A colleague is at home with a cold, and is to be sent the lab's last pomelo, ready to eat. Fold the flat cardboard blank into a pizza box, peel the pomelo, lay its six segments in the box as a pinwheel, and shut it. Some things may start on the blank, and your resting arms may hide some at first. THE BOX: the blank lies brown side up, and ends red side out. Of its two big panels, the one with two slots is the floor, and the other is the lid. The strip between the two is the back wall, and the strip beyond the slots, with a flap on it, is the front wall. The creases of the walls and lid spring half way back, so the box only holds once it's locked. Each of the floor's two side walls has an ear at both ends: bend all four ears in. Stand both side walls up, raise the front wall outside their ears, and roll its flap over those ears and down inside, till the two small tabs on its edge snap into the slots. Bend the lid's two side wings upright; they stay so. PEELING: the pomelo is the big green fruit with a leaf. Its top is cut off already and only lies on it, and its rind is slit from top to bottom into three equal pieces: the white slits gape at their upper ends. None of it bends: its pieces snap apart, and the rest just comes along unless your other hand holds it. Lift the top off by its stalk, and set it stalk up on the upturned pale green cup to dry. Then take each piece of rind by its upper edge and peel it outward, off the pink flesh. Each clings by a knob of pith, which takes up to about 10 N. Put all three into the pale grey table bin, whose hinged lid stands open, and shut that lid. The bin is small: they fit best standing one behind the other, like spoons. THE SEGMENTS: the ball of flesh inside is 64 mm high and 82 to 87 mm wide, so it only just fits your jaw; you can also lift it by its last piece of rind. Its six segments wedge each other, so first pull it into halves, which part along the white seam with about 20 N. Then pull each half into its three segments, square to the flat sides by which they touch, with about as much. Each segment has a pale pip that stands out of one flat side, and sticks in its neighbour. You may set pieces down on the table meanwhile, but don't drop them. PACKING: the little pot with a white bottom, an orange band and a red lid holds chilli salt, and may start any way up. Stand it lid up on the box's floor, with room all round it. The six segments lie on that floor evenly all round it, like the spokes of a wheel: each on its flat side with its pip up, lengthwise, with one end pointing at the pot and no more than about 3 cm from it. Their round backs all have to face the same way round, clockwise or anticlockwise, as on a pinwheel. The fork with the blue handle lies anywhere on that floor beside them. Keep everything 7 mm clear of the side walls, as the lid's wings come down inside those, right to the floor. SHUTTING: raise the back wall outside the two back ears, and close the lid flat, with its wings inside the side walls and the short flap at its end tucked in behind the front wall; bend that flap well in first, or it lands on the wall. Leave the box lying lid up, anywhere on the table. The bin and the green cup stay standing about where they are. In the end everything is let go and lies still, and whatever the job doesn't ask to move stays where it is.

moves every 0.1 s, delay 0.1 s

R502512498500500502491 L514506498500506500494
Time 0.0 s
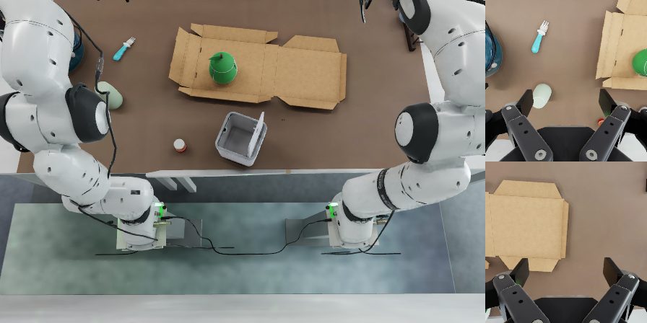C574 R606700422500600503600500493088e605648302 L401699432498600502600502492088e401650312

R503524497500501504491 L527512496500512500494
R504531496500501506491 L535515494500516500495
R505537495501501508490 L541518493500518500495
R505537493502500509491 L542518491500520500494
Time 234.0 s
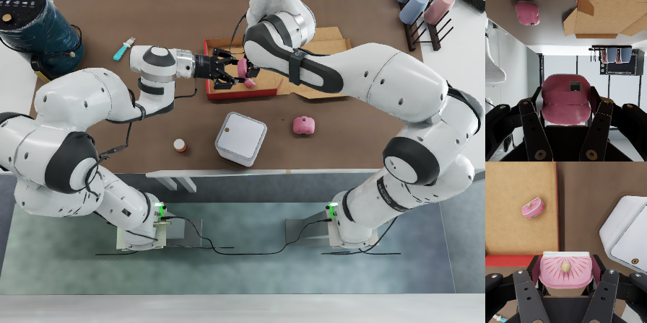C574 R503725387484599499507500400064e594648298 L502729388595530505495500600064e401646292

R498505505500499497460 L499499502
R498505505500499497460 L499499502
R498505505 L499499502
R498505505 L499499502
R498505505 L499499502
R499505505
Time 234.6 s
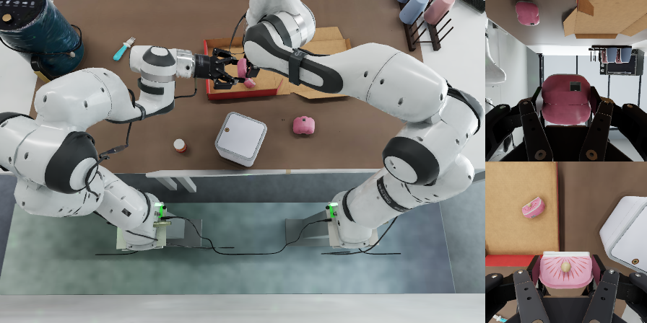C574 R503725387484599499508501400063e593648298 L502729388595530505495501600064e401646292

R499505504
R500504503 L501498500
R501503503 L502497499
R501503502 L502496499
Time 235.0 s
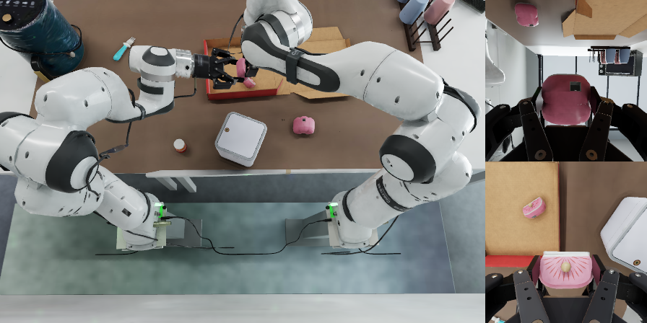C574 R503725388486599499509500400063e592648299 L501730388595530506494501600064e401646292

R501503502 L502496499500500499514
R501503502 L502497498500500499513
R501503502 L502497498500500499513
R501502502 L501498498500500500506
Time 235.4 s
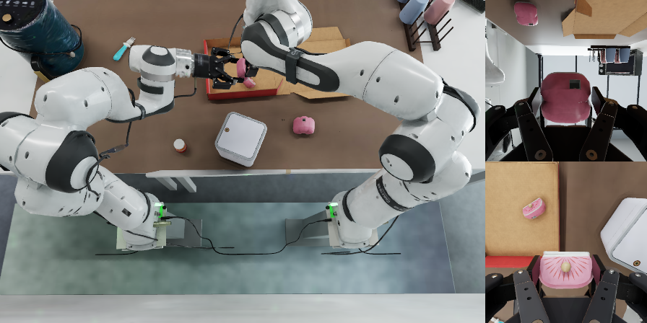C574 R503726388487599499509500400063e592648299 L502729389595530506494500600074e401646292

R500498502 L500503496
R500493501 L499506494
R500491501 L499507493
R500491501 L499507493
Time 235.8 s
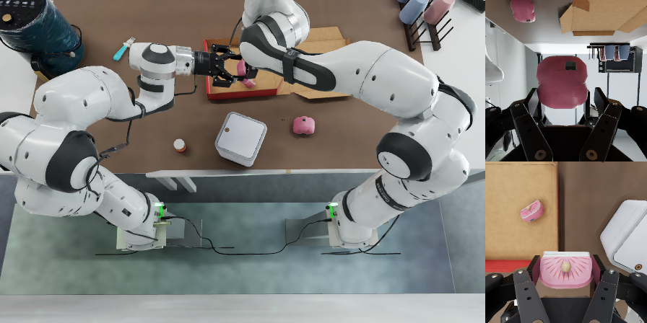C574 R503729388488599498509499400063e591648300 L502727390596529506494499600077e401646292

R500491501 L499507493
R500491501 L499507493
R500491501 L499507493
R501493500 L499507493
R501494499 L499506494
R501495499 L502509495
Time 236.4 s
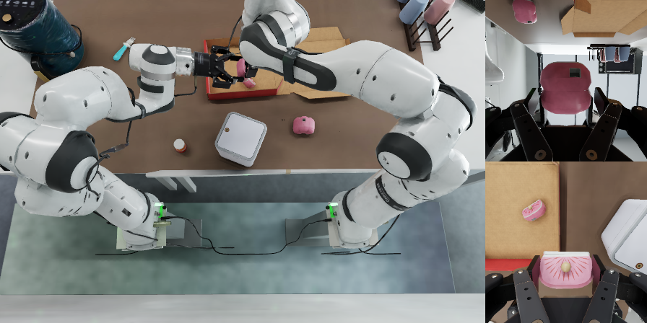C574 R503728389488599498508500400063e591648300 L502728389595529506494501600077e401646292

R501495499 L504512497
R501496498 L503509501
R501496499 L503507502
R502496499 L503507502
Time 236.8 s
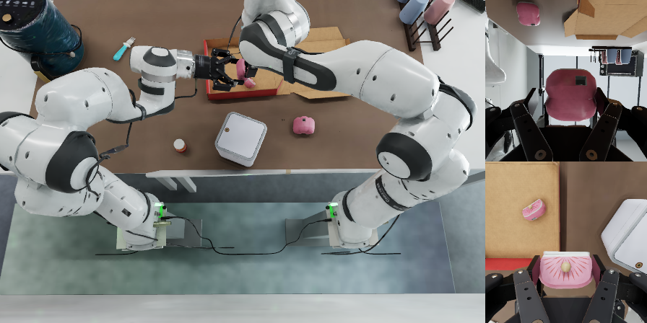C574 R502727389488599498509500400063e591648300 L502730387595530505494502600077e401646292

R502496499 L503507502
R502496499 L503507502501500499460
R502496499 L503507502501500499460
R501496500 L503506502501500499460
R500495503502501502490 L504506500501501500460
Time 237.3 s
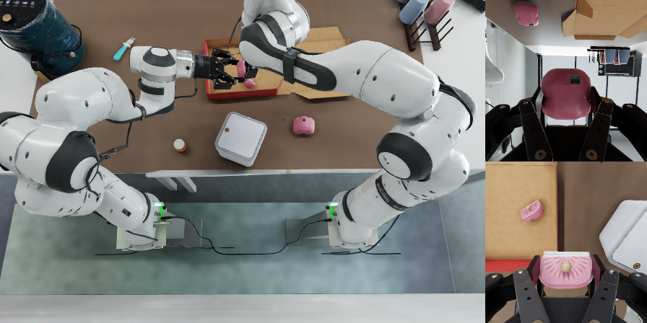C574 R503727388488599498509499400063e591648300 L502730388595530506493502600064e401646292

R500495502502501502490 L504506500501501500460
R500495502502501502490 L504506500501501500460
R500495502502501502490 L504506500
R500495502502501502490 L504506500
R500495502502501502490 L504506500
R500495503 L504506500
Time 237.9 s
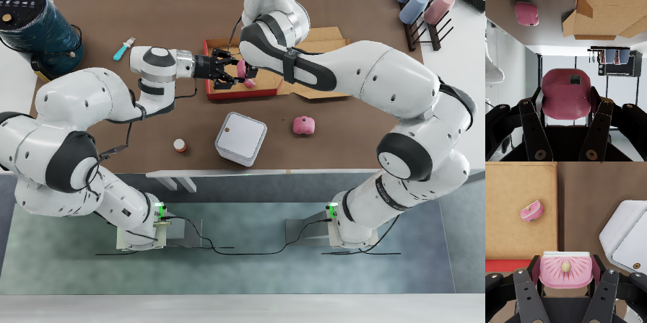C574 R503727388488599498509499400063e591648300 L502730388595530506493502600064e401646292

R499496503 L504506500
R499496503 L504507500
R500492503 L503511500
R501488503 L501515500
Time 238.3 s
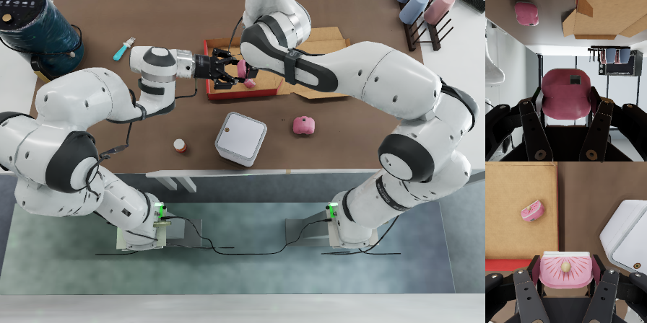C574 R503727388488599498508499400063e592648300 L502730388595530506494501600064e401646292

R501486503 L501518500
R501483503501500500490 L500522500
R501482503501500496490 L499524499
R501480503501500492490 L498527499
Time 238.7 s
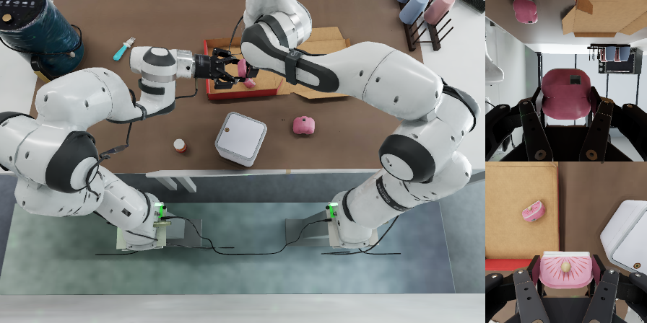C574 R504726388488599499508500400063e592648299 L503729388596528506493501600064e401646292

R500480503501500488490 L497528499
R498481504501499486490 L495531501500500503490
R496481506501499484490 L493535502500499505490
R495481507501498483490 L491538503499499505490
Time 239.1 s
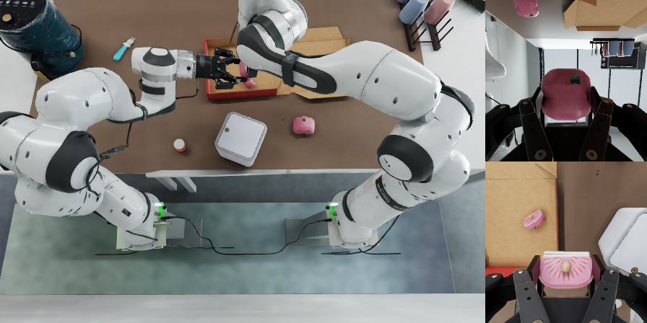C574 R505724387498600501507501400063e590649300 L504727387597525505495500600064e401646292

R494480507501499482490 L490541503499499506490
R494478507501499482490 L490543503499499506490
R495476507500499487490 L489547503499499507490
R495473507500499492490 L487552503499499507490
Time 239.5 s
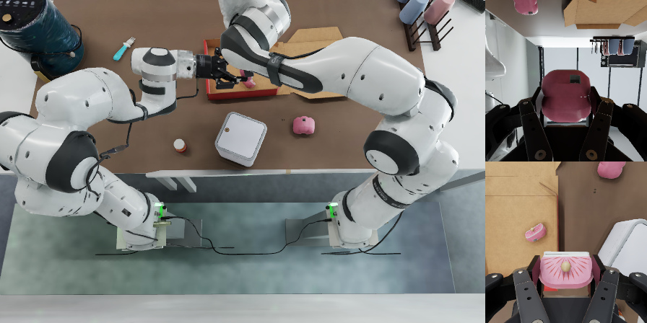C574 R505722387516599502507500400063e584651305 L504726387597523505495500600064e401646292

R497471507500499496490 L488552502499499507490
R499467506 L488552501499500507490
R499466505 L488549501499500508490
R499466505 L488548501499500509490
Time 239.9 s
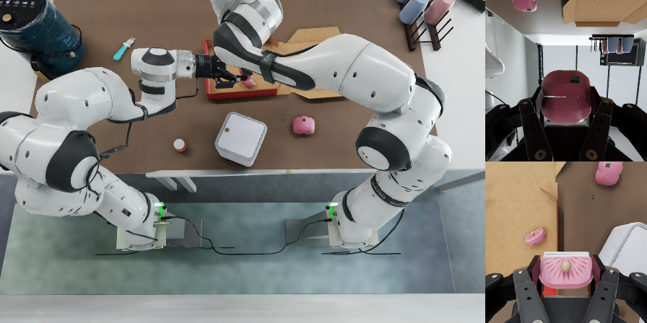C574 R505721387519598500507499400063e581652307 L504725388598521505494500600064e401646292

R499467505 L487546501499500509490
R499467505 L486545501499500510490
R500467504 L486543500499500510490
R500467504 L485542500498500510490
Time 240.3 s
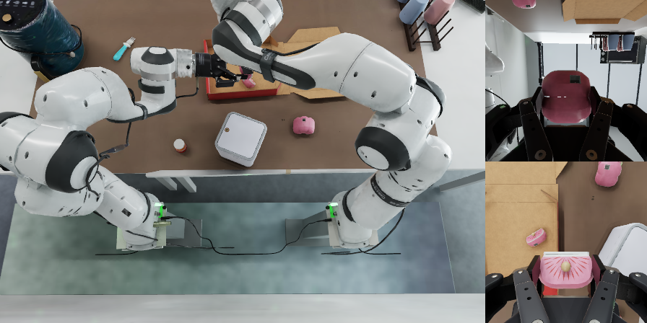C574 R505720387519598501507499400063e581653307 L504724388598521506494500600064e401646292

R500469504 L485544500498500510490
R500471504 L485546499498500511490
R500473504 L485548499498500511490
R500474504 L486549499497500511490
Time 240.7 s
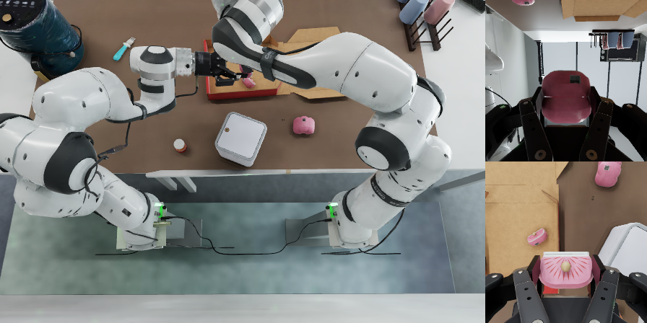C574 R505718388519598501507500400063e581653307 L504722388598520506494499600064e401646291

R500474504 L486549499497500511490
R500475504 L486549499497500511490
R500476504 L485550499497500511490
R500477504 L485552499497500511490
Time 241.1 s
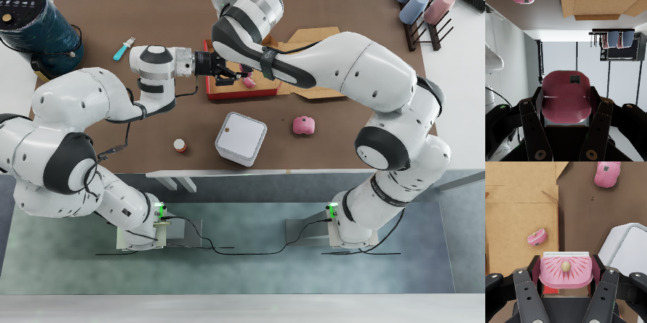C574 R505717388519598501507499400063e581653307 L504721388598520506494499600064e400646291

R500477504 L485552499497500511490
R500478504 L485552499497500511490
R500479504 L485553499497500512490
R500480504 L485554499497500512490
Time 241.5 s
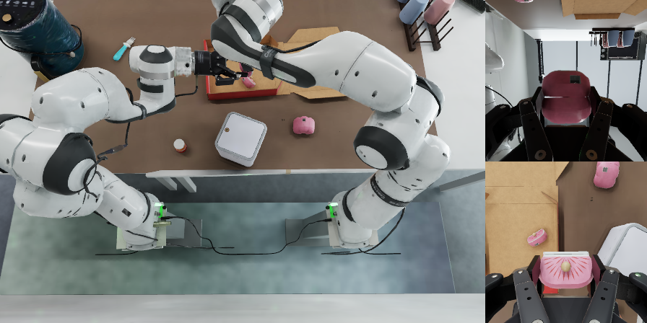C574 R505717388519598500506499400063e581653308 L504721388598519506494499600064e400646291

R500480504 L485555499497500512490
R500481504 L485555499497500512490
R500482503 L485557499497500512490
R500484503 L485558498497500512490
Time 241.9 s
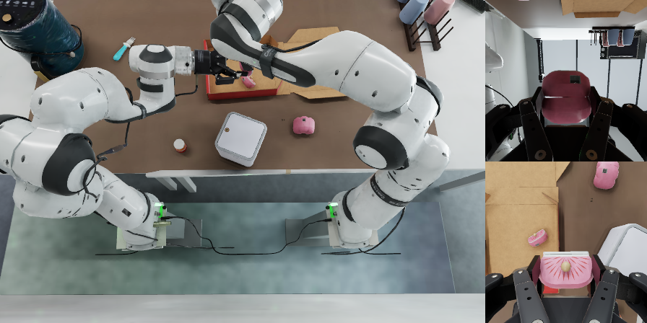C574 R505715388520598500506499400063e580653308 L505719388598519506494498600064e400646291

R500485503 L485559498497500512490
R500485503 L485559498497500512490
R500481503 L485559498497500512490
R499478503 L485560498497500513490
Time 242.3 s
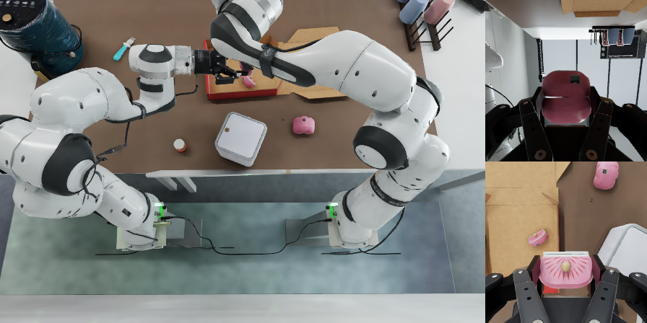C574 R505715388520598500506499400063e580653308 L505719388598518506494498600064e400646290

R499477503 L484563498496499513490
R499476503 L484567498496499513490
R499480503 L484570498495499514490
R501482502 L485567498495500513490
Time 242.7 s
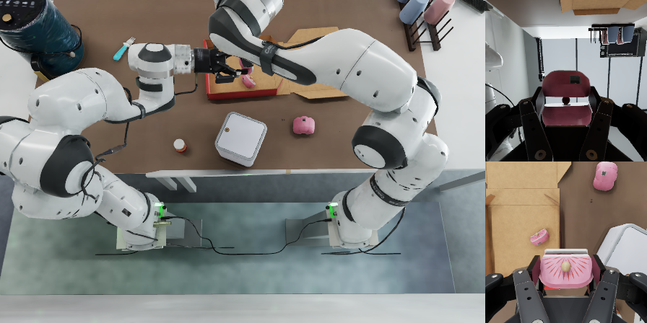C574 R505708389519598502507501400063e580653308 L504722388598521506494498600064e400646290

R502501497497499499490 L491534502499501506490
R501519496495499497490 L494510508502500503490
R499527497495499496490 L495499509503500502490
R498530497495499496490 L495496509503500501490
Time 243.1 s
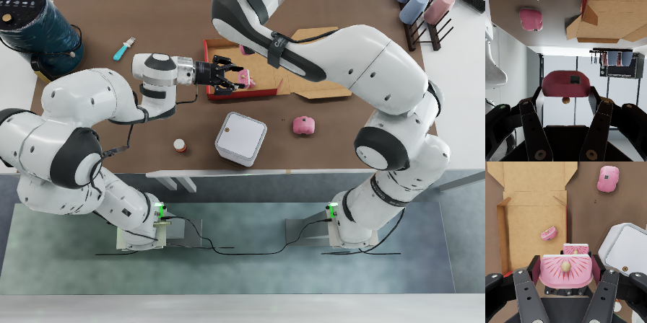C574 R506696389516598506507505400063e581653307 L502735386596528505494503600063e403646294

R497529498495499497490 L495496509503500501490
R497528497494498497490 L495496509503500501490
R496528497494498496490 L495496509503500501490
R496530498494498496490 L495496509503500501490
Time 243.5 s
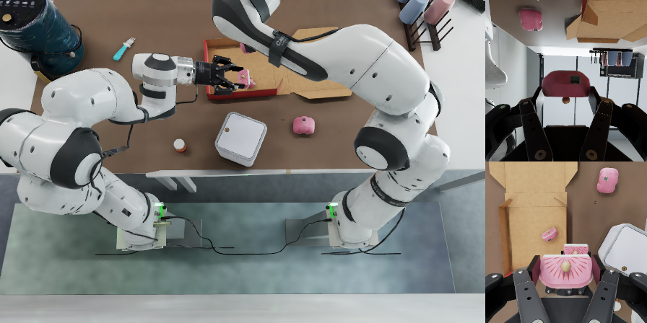C574 R506693389516598507507505400063e581653307 L502735386596528505494503600063e403646294

R495533499494499496490 L495497508
R494536499495499497490 L496498507
R493538500495499497490 L498499504
R493538500495499497490
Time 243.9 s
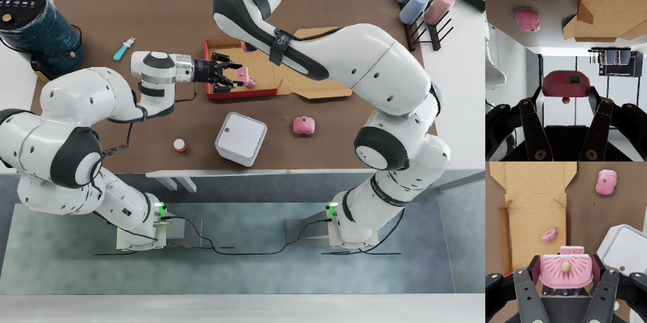C574 R507692389516598506507505400063e580653308 L501734387596529506494501600063e403646294

R493538500495499497490
R493538500495499497490
R493538500495499497490
R493538500495499497490
R494535499495499497490
R495526498496499498490
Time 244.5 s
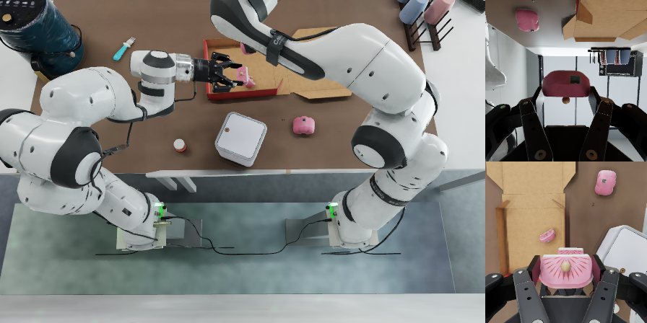C574 R506698389519598504507502400063e579654309 L501734388596529506494500600063e403646294

R497513497
R499503496
R499498496
R500497496
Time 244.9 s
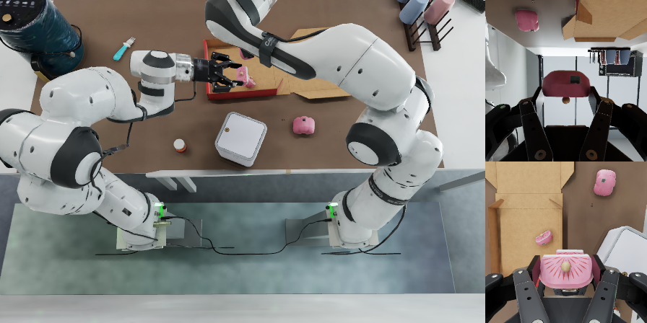C574 R505702390521598502508500400063e577655310 L501734388596529506494500600063e402646294

R500497496
R500497496 L486496500499500504490
R500497496 L472491500499500509490
R500497496 L460483500498499511490
R500497496 L468479498498498507490
R501504502499495504490 L466475495498497507490
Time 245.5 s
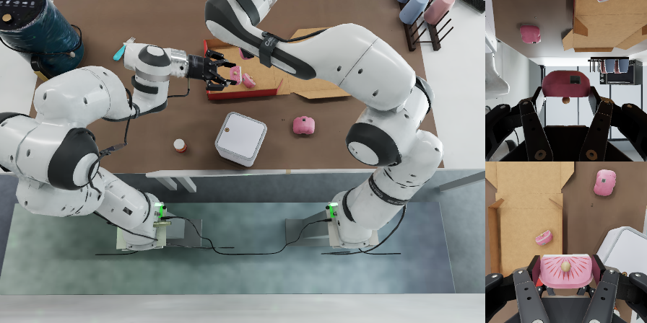C574 R505702390521598502508500400063e578655310 L494735390592538504496499600063e401646292

R502510508498490505490 L463477492498498508490
R504517512497487506490 L457479490497498510490
R507517509497490504490 L466483490497498507490
R508520511496489505490 L464486492498499508490
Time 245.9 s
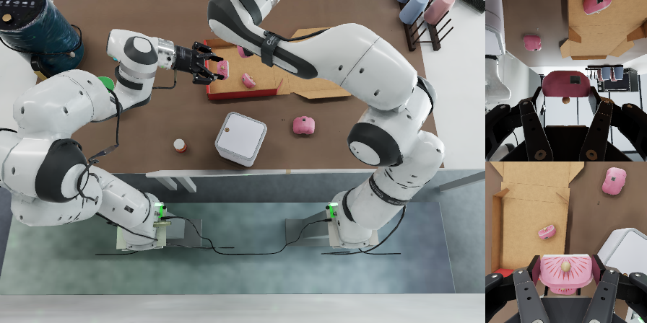C574 R504703392517599504518501402063e578654310 L483729391587548505495498600063e396646285

R508521513496487505490 L462491493498501511490
R508520513496487506490 L463493494498502512490
R509524517495484507490 L463496501499504514490
R509527520495481508490 L464500507500507516490
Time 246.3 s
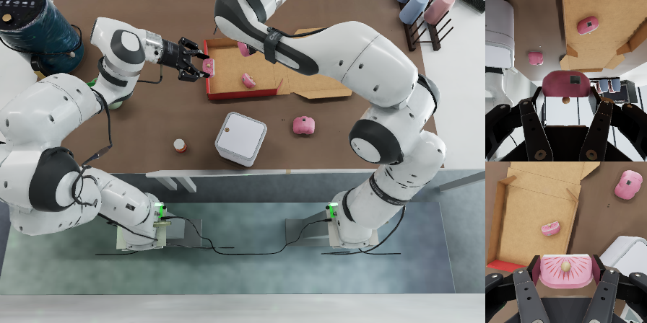C574 R505709398511599503534499406063e580654311 L470728392579562504498495600063e394646280

R510530522495478508490 L466506513500509518490
R510532524494478508490 L467511518500510519490
R509533524494477508490 L469516523500511520490
R506534526494477508490 L471520525500511521490
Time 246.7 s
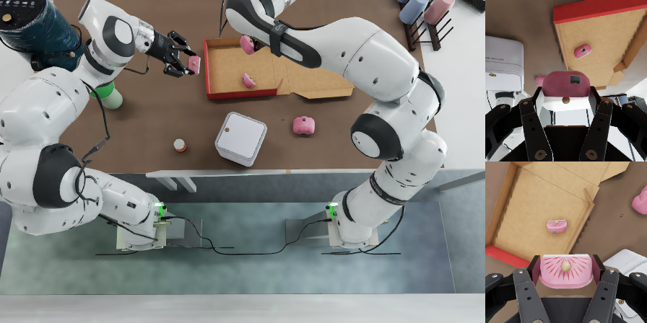C574 R508717405503600500556498417063e582655314 L457730396564577500510491599063e396646283

R504537527495477508490 L472521526500511521490
R502539528495476507490 L472520525500511521490
R502540527495476506490 L472519525500511521490
R501541526496476505490 L472518524501511521490
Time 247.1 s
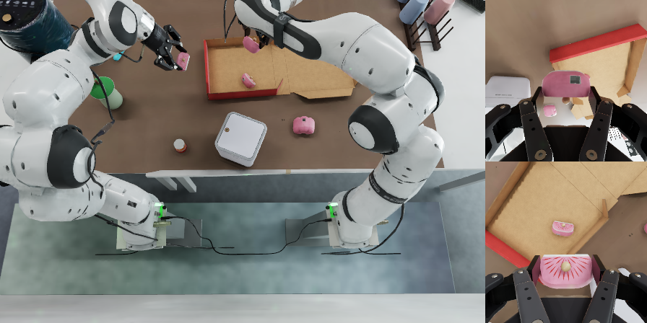C574 R510725412498600497573499432063e582656317 L448736403546589497522492597063e399646290

R500541525496476504490 L471518524501511521490
R499540524497475503490 L471518523501511521490
R498540523498475502490 L471518523501511521490
R497539524498475502490 L471518523501511521490
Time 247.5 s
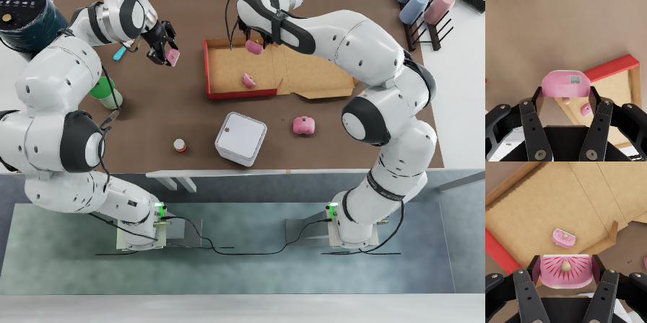C574 R512738419497600494590500457063e580660324 L435743412520598496537496593063e403647299

R497540524498475502490 L482512516500508514490
R498540525498475501490 L493506509499504507490
R498544525499476501490 L500502503499502502490
R499547524499477500490 L502499499
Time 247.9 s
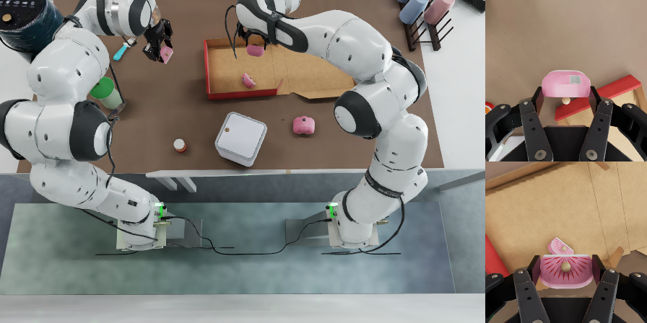C574 R512747424498600492598500480063e578664328 L430746416509600497543499590063e404648304

R499538519500484500490 L502498497
R499537514500488499490 L502499497
R499533511500491499490 L503499496
R500530508500492499490 L502499496
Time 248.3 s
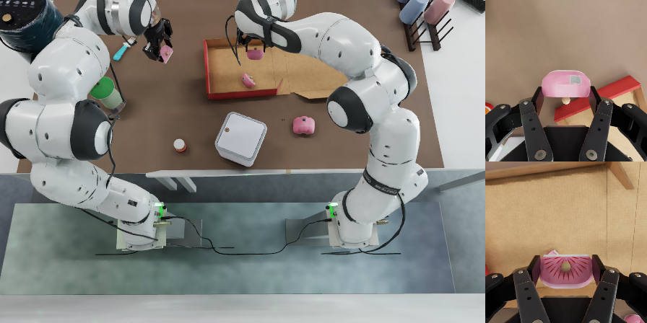C574 R512760427499600491600501498063e576669334 L430746417509600497543499590063e405648304

R501524507500494500490 L502499497
R502522506500495500490 L502499497
R502521505500496500490 L502499497
R503520503500497499490 L502499497
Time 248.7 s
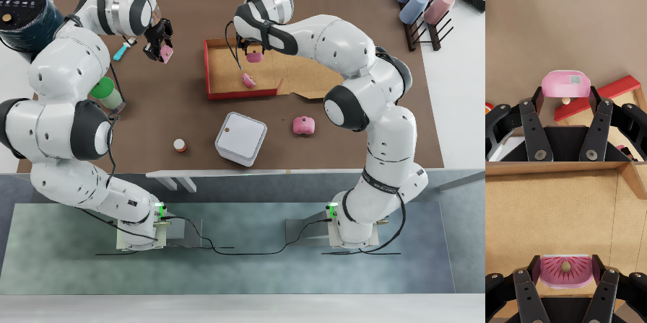C574 R511765429499600491600501504063e575671335 L431746417509600497543499590063e405648304

R503520502 L501499497
R503519502500497499490 L501499497
R503518502 L501499498
R503518502
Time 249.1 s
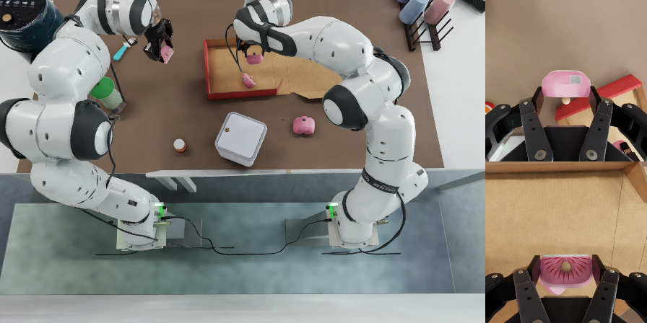C574 R511768429500600491600501506063e574672336 L431746416508600496543500590063e405648304

R503518502500498499490
R503515502
R503512502
R503510502
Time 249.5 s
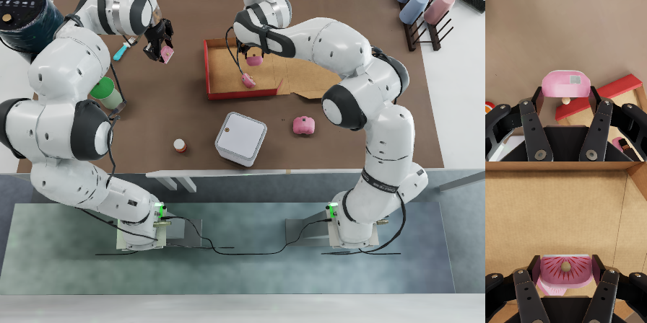C574 R511770429500600491600501507063e574673336 L431746416508600496543500590063e405648304

R503509502
R502508502
R501506501
R501503501
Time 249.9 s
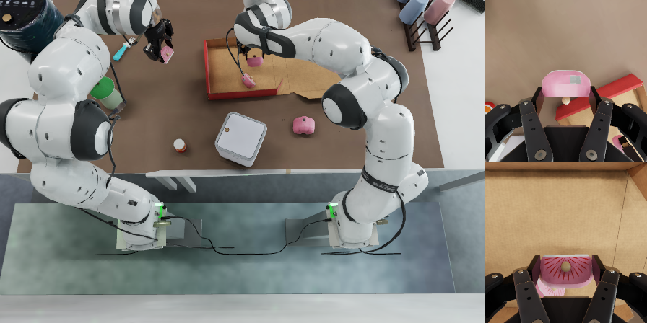C574 R512772429500600491600500508063e574673337 L431746416508600496544500590063e405648304

hold
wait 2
R500505499497500500490
R500512498495500500490
R500517498493500500490
